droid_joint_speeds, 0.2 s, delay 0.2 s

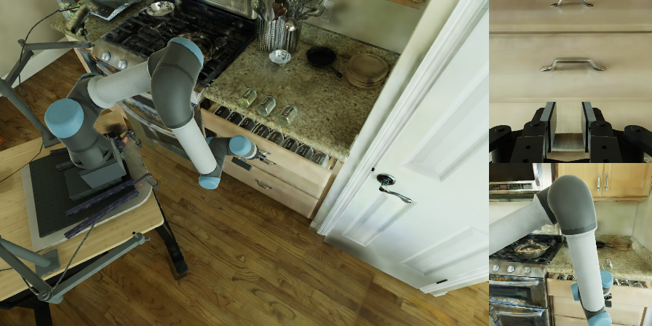R joints -218 -26 104 -180 -62 115, 632 -176 -119, 43 25 -87, -50 87 0, 20. Camera 230 -829 1017, 24 48 -84, 88 -47 -1

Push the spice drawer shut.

[0.12, 0.05, -0.18, 0.06, -0.02, 0.13, 0.76]
